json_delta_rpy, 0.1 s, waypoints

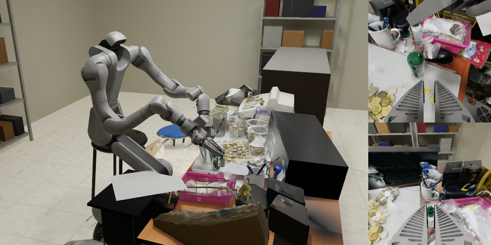R 666 -178 123, 83 -1 -56, -2 -100 -1, 16. L 571 -76 35, 29 -59 -75, -89 -46 2, 25. Camera 1020 -1665 840, -33 88 -34, 94 35 0

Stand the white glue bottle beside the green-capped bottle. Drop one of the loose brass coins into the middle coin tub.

{"right": {"position": {"x": 0.0, "y": -0.2, "z": -0.6}, "grip": 0.00}, "left": {"position": {"x": 2.4, "y": 1.6, "z": 0.8}, "rotation": {"roll": -0.2, "pitch": -0.8, "yaw": 0.8}, "grip": 0.22}}
